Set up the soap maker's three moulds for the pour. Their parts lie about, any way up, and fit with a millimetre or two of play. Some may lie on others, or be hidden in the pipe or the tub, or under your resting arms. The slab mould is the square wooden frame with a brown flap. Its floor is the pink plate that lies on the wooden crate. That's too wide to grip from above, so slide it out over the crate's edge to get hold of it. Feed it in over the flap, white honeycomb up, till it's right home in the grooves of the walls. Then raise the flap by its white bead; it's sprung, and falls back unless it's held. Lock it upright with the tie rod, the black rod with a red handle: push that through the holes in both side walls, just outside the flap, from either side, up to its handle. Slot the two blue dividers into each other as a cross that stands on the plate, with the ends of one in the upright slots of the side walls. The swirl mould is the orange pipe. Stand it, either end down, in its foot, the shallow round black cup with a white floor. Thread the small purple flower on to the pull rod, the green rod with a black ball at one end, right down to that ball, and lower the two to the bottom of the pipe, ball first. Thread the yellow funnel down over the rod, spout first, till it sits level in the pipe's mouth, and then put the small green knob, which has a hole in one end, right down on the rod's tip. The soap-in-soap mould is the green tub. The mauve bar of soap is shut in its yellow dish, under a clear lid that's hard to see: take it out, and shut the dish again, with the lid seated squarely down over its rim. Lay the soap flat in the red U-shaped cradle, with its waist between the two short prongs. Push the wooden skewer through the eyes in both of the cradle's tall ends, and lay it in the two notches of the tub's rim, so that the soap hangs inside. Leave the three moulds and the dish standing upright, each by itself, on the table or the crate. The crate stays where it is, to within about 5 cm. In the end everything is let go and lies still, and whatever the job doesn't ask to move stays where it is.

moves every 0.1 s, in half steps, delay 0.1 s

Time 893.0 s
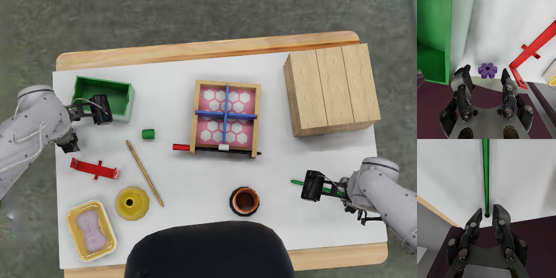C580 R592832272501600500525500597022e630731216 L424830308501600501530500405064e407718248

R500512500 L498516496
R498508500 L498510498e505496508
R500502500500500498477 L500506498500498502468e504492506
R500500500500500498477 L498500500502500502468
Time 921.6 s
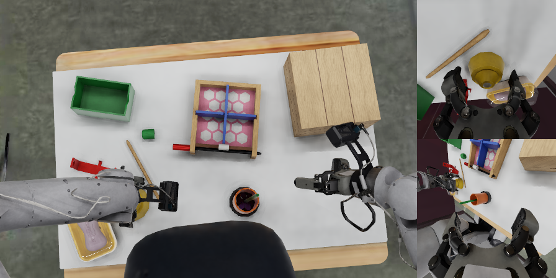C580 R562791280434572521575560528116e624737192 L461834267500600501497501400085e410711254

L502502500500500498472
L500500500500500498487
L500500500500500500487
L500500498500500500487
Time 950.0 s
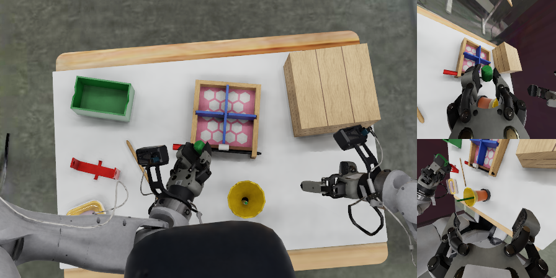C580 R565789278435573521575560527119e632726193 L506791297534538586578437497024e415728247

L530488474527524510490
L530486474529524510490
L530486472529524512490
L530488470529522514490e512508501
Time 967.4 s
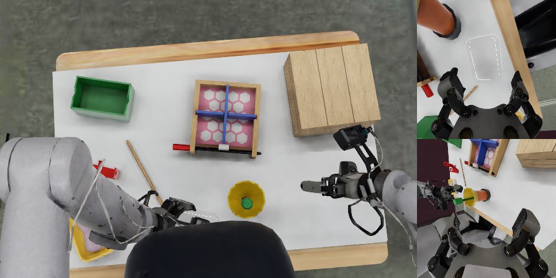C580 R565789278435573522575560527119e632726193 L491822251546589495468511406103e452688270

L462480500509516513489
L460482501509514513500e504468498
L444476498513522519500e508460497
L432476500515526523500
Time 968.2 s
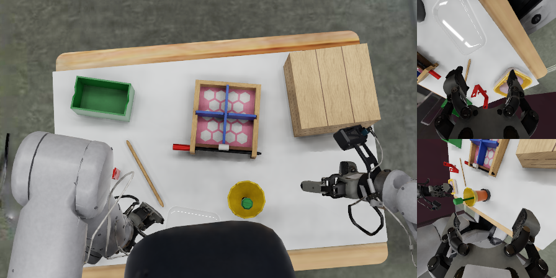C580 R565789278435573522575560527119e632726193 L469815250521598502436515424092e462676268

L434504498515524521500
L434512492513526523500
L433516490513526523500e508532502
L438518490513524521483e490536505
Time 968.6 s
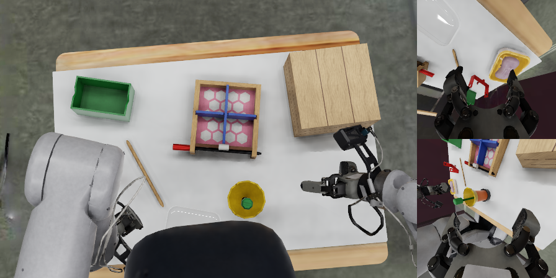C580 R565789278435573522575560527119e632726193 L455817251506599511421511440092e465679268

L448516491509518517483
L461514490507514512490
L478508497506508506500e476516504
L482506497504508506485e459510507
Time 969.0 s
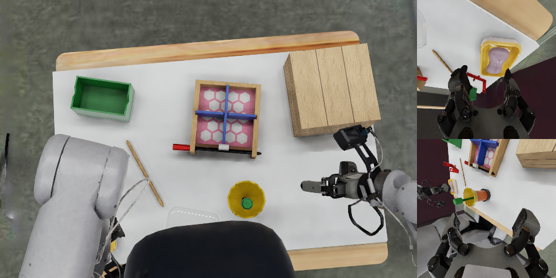C580 R565789278435573522575560527119e632726193 L445820249496598517413505452076e465685269

L484506501506506506485
L484508497504506506491
L484506499504506504500e472510504
L486504501504506504500e460508505
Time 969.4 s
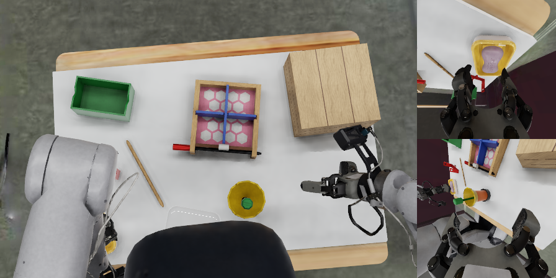C580 R565789278435573522575560527119e632726193 L441821249493598521410502457061e460688270

L488504499504502502500
L492504499504504502500
L488504499502504504500
L492504501e476504502
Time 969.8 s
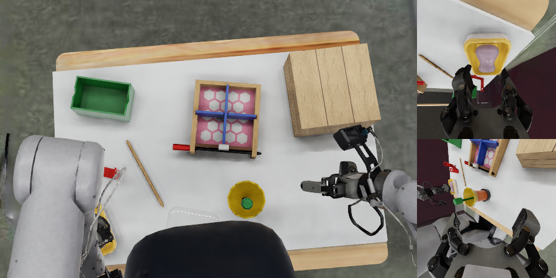C580 R565789278435573522575560527119e632726193 L438822249491597523408501460061e456690270

L498502502e474500502
hold
hold
hold
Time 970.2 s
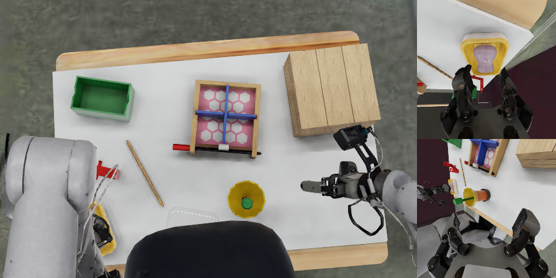C580 R565789278435573522575560527119e632726193 L438822249490597523408500461061e453690270

hold
L500514504
L498524504
L498526502
L498522500
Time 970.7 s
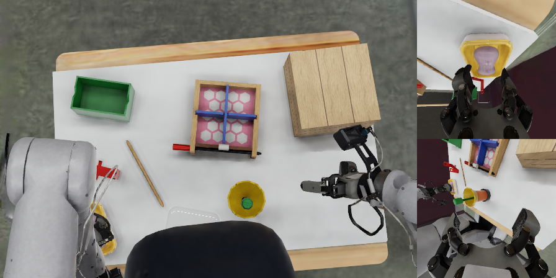C580 R565789278435573522575560527119e632726193 L438825250490597524408501461061e453693270

L498518500e482516499
L496510500e480508501
L500508502
L500512502
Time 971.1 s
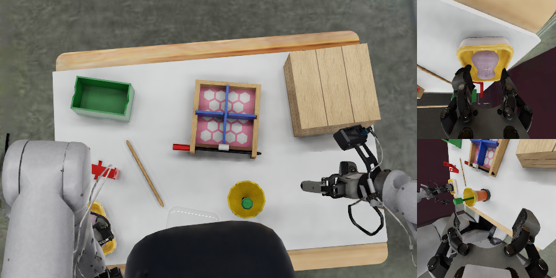C580 R565789278435573522575560527119e632726193 L437828250490597523408500461061e450695270

L500514500
L500514500
L500508500500502500471
L500502500500502500471
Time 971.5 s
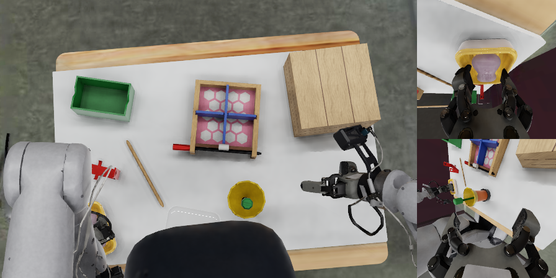C580 R565789278435573522575560527119e632726193 L438830250490597524408501461056e450697270

L498500500500500502482
L498500500500500502486
L500500500500500500486
L502500500500500500486
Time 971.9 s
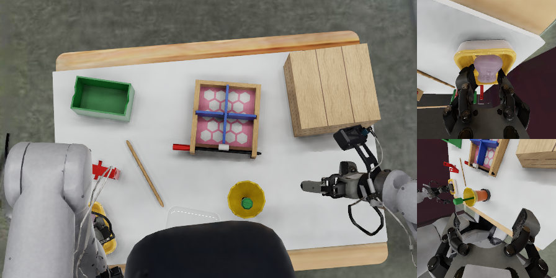C580 R565789278435573522575560527119e632726193 L437830250490597523408500461047e450696270

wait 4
L500470500
L502440502
L503420514502488498490
L503414522502476498490
L502430534500468500490
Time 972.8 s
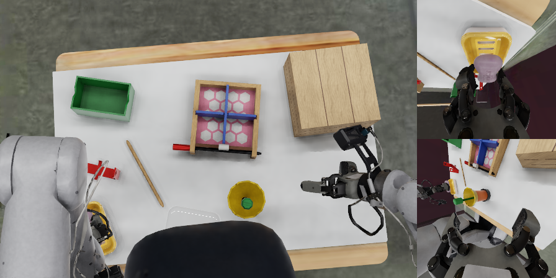C580 R565789278435573522575560527119e632726193 L437816252488597523412500453047e449684270

L505450544500464500490
L508472561502464498490
L508488569504464498490
L505494578504464498490
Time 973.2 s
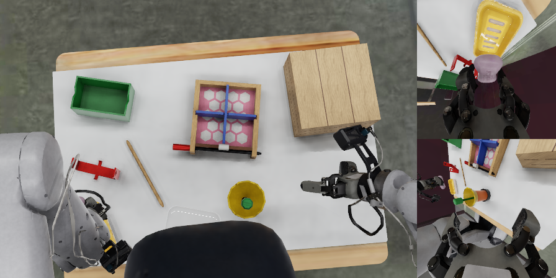C580 R565789278435573522575560527119e632726193 L437810260482597519425499434047e445672269

L507498577502464498490
L507498555504478498490
L507500551502478496490
L503502550500472498490
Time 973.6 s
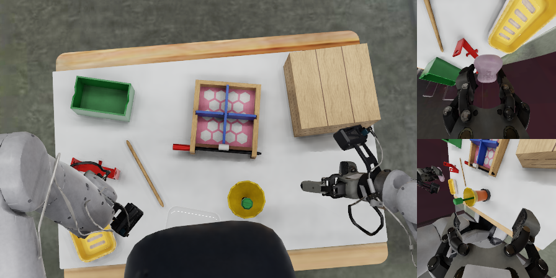C580 R565789278435573522575560527119e632726193 L438810272479596515440500420047e441670268

L505500552504478498490
L504508536500478498490
L502512530500476500490
L504510530502480500490
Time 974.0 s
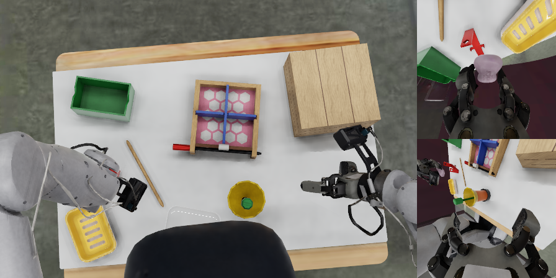C580 R565789278435573522575560527119e632726193 L438811281476596512456500410047e439671268

L503508518500486498490
L501508516500488498490
L499510512500486500490
L501510512502486500490
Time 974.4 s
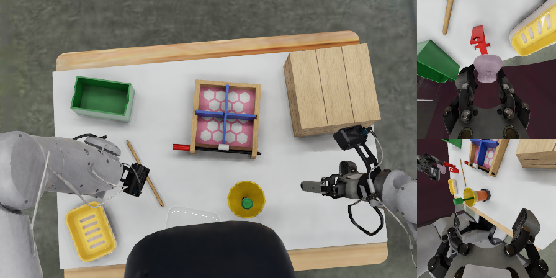C580 R565789278435573522575560527119e632726193 L439812285475596509466500406047e438674268

L499510512500488500490
L499508512500488500490
L499508512502488500490
L500506506500494498490
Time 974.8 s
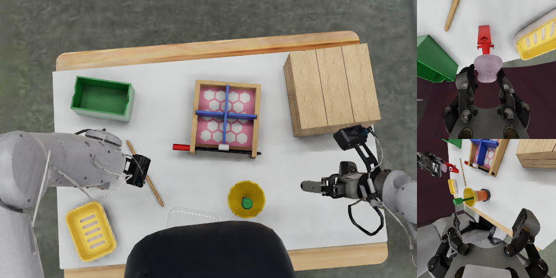C580 R565789278435573522575560527119e632726193 L439814288474596508474501403047e438676269

hold
hold
hold
hold
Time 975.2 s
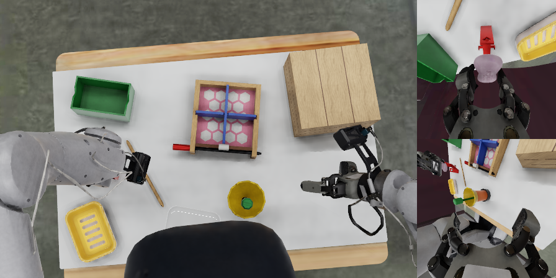C580 R565789278435573522575560527119e632726193 L439815288475597507476501403047e438678269

L500508500498496502490
L500516500498494504490
L502522502
L502524500
L502534498
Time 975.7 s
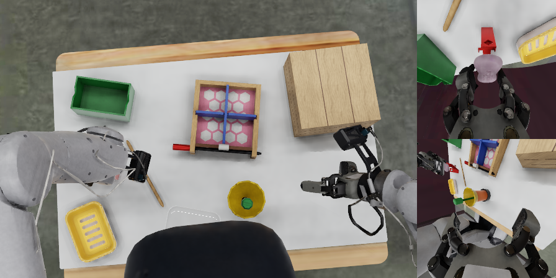C580 R565789278435573522575560527119e632726193 L439818288473596505479500402047e438681269

L500540498
L500530498
L500524500
L500524502
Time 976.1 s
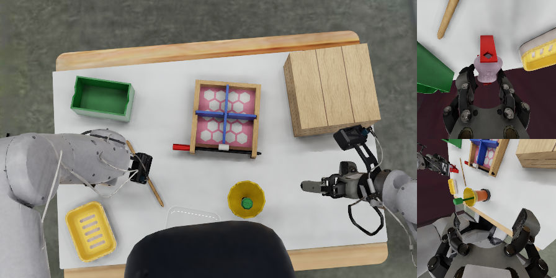C580 R565789278435573522575560527119e632726193 L439824288473596505479499402047e439687270

L500524498
L500518500
L500514500
L500514500
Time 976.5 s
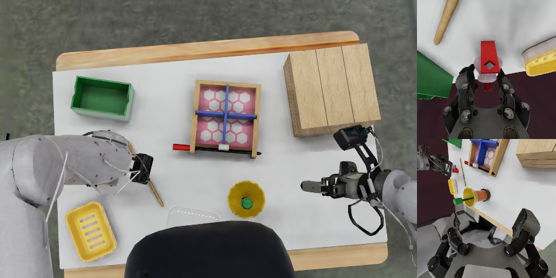C580 R565789278435573522575560527119e632726193 L439828288473596505479500402047e440691270

L500510500
L500510500
L500512500
L500512500
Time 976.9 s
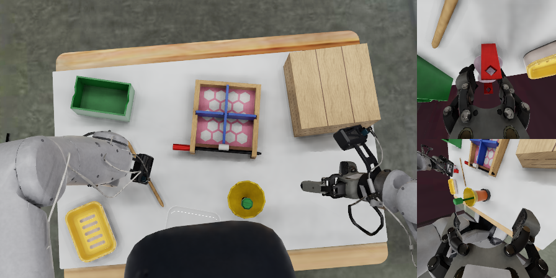C580 R565789278435573522575560527119e632726193 L439830288473596505479499402047e440693270

L500506500500500500514
L500502500500500500514
L500500500500502500511
hold
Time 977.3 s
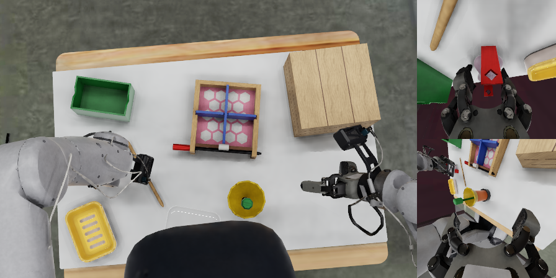C580 R565789278435573522575560527119e632726193 L439832288473596505479500402058e440694270

hold
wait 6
L500452500
L500406502
L526404494499498490512
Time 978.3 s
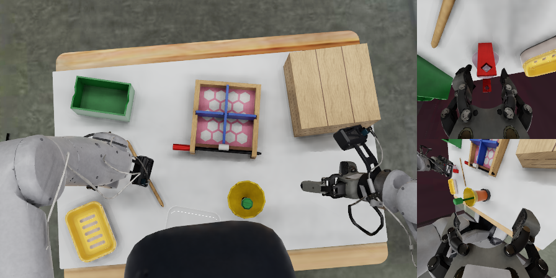C580 R565789278435573522575560527119e632726193 L439823288473596505478499403059e439687269

L558426472497496478512
L569456460496496474508
L564476464498498476500
L564484464497498478500
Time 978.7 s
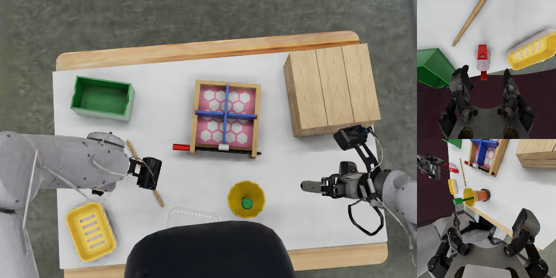C580 R565789278435573522575560527119e632726193 L449813282487599503479500402071e435675268

L542490477497500486500
L541496479497498484512
L556500471497498478512
L542502475497500484508
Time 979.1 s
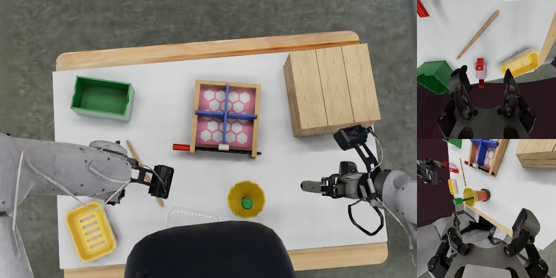C580 R565789278435573522575560527119e632726193 L460811277500600501480501402079e432674267

L542504473497500484509
L556506469497498478508
L546506469495498482505
L544510471497498482506
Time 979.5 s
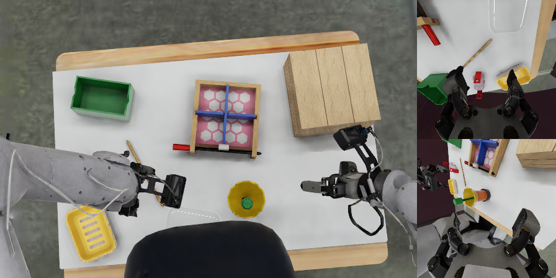C580 R565789278435573522575560527119e632726193 L470812271514599500481502402091e430676267

L556512467497498478505
L552512463495500480500
L550514469497500480513
L554518467497498478513
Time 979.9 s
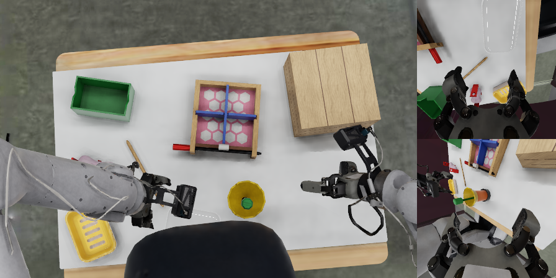C580 R565789278435573522575560527119e632726193 L480814265528596498481504402098e428681267

L556526463495498478508
L556532465495498478500
L552530469497498478500
L535520478499500486500
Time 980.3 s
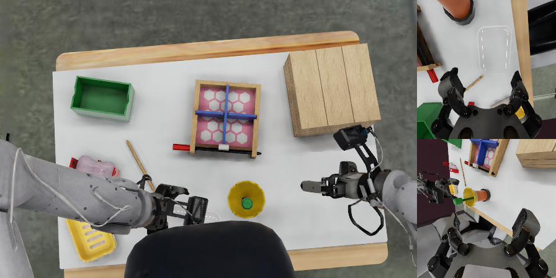C580 R565789278435573522575560527119e632726193 L492819258543590497483505402108e428691267

L527520484499500490513
L529520488499500488513
L525520486499500490508
L521518489499498492500
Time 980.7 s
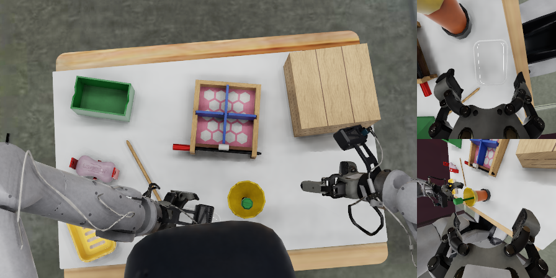C580 R565789278435573522575560527119e632726193 L498823254552585496483505402120e428698266

L519514491498498494500
L514510493500500494500
L514508495
L512510497498500496500
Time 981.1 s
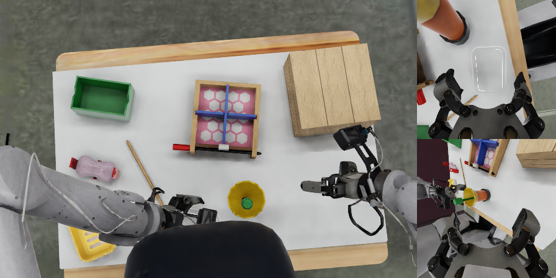C580 R565789278435573522575560527119e632726193 L501825253555583495483506402120e429702266

L512508497
L510508497500498496500
L508506497
L502504498
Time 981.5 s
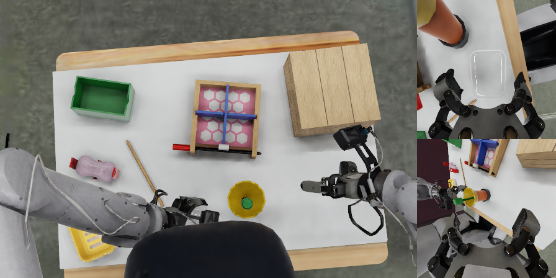C580 R565789278435573522575560527119e632726193 L503827251557582495484505401120e429705265

hold
L502500504
L502500504
hold
hold
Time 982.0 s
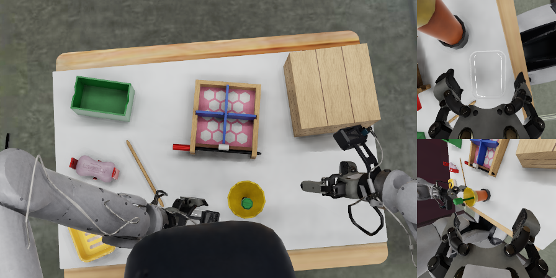C580 R565789278435573522575560527119e632726193 L503827252558582495484506401120e430705265

hold
L504514498
L508524499
L512524495
L510520497
L508516497
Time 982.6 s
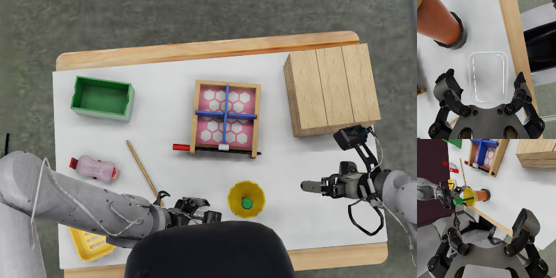C580 R565789278435573522575560527119e632726193 L505831251557582496484506401120e431709265

L504508498
L506508498
L506510498
L506512496
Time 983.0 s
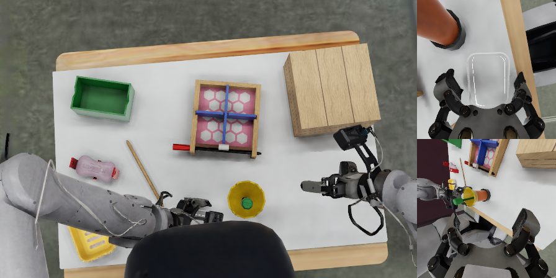C580 R565789278435573522575560527119e632726193 L505833251557582496484506401120e432711264

L506512496
L506508498500502498472
L504502498500502498472
L500500500500500500482
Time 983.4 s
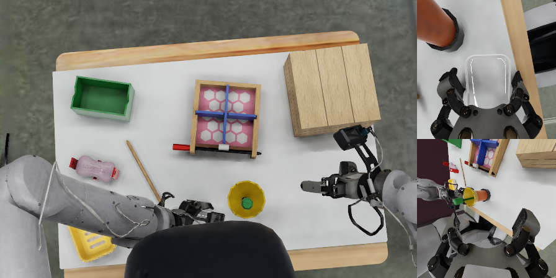C580 R565789278435573522575560527119e632726193 L506835251558581495484506401108e433713264

L500500498500500500487
L500500498500500500488
L500500498500500500487
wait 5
L490474499500504502490
L482448499500506502490
L452440501500520500490
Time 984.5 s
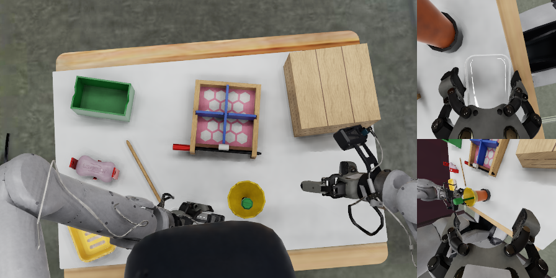C580 R565789278435573522575560527119e632726193 L506832250558581494482505402106e432710265

L422444495500532500490
L408450500502534502490
L410450498502536500490
L418460499502532500490
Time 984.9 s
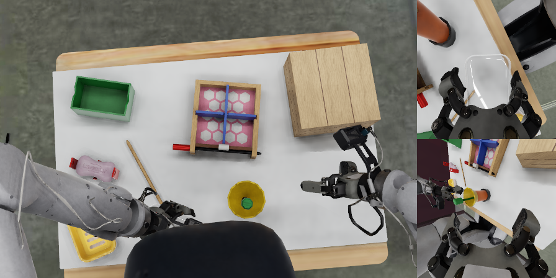C580 R565789278435573522575560527119e632726193 L491821248555581481460505408106e427696266

L424470501502528502490
L442480498500522502490
L440488500500522502490
L430492498500528500490
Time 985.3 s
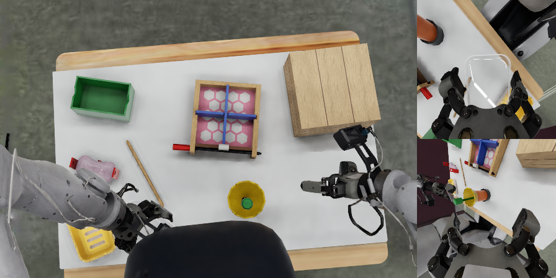C580 R565789278435573522575560527119e632726193 L477815246550581470442505419106e425686266

L440494504502522500490
L440502502502522502490
L432506498500528502490
L444508500500522502490
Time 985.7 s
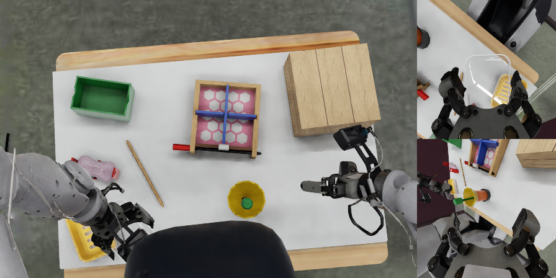C580 R565789278435573522575560527119e632726193 L465814245544581461428506431106e425684266

L446512501502522500490
L442516494502524500490
L444518496500520502490
L468510498500512502490
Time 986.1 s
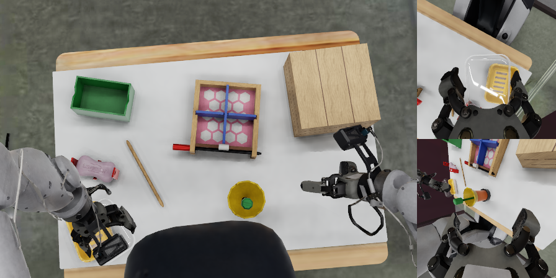C580 R565789278435573522575560527119e632726193 L453817244536581455417506444106e426685266

L474508500500510502490
L472508500500512500490
L472510500500512500490
L476508498500510500490
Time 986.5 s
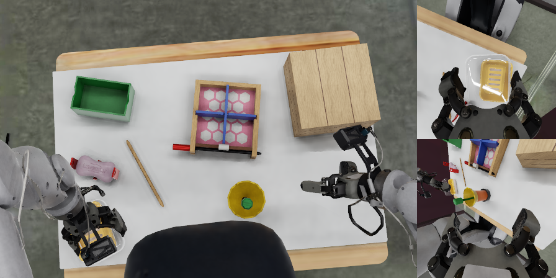C580 R565789278435573522575560527119e632726193 L447819243532581452413506452106e427687267

L482506499500506500490
L484504501500506502490
L484504501500506500490
L484504501500506500490
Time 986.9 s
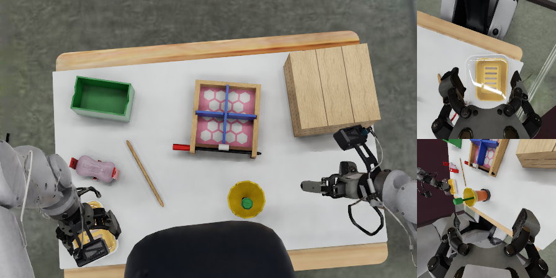C580 R565789278435573522575560527119e632726193 L444820243529581450410506457106e427689267

L484504499500506502490
L490504501
L496502502
hold
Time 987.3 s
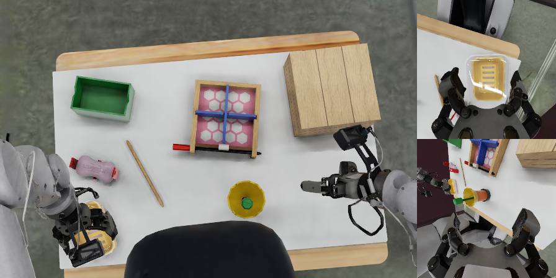C580 R565789278435573522575560527119e632726193 L442820242527582449409505459106e428690267

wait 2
L502518506494502502490
L503534512490502505490
L507528510494502504490
L506514504
